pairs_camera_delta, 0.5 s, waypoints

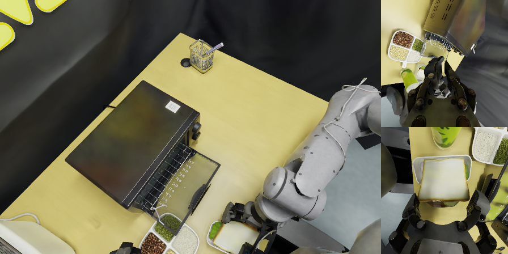R 152 292 608, -24 65 72, -89 -45 10, 119. L -128 244 415, -6 -27 96, -8 -96 -28, 0. Camera 765, 0 -43 -90

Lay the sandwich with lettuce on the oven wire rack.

R: position x=-3 y=+12 z=+11 rotation rx=-0.1 ry=-0.1 rz=-0.2 grip=+2 | L: rotation rx=+0.0 ry=+0.0 rz=+0.0
